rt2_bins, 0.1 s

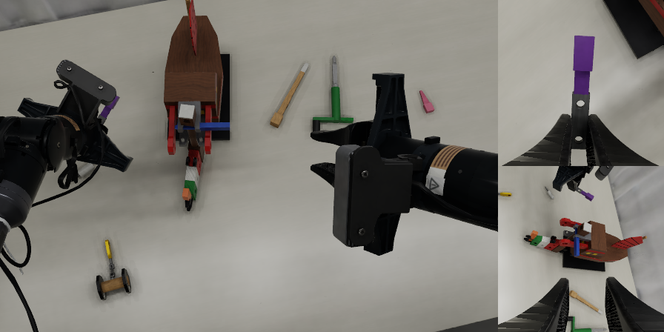R 259 -84 391, 51 55 -66, 83 -11 55, 26. L 425 205 148, 44 -9 -90, -58 -79 -21, 12. Camera 76 18 904, 33 -4 -94, -13 -99 0

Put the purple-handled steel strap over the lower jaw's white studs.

0 111 123 130 124 113 139 196 118 117 138 130 111 114 255
